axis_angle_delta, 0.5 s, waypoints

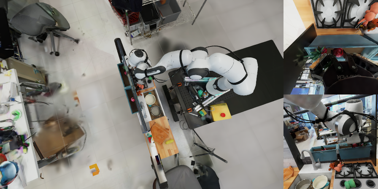R 767 -378 272, 42 0 -91, -3 100 -2, 42. Camera 721 45 1360, -4 -15 -99, -96 27 0

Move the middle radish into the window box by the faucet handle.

position: -1.0 5.4 7.3; rotation: 0.67 0.68 -0.29 0.2; gripper: 0.1
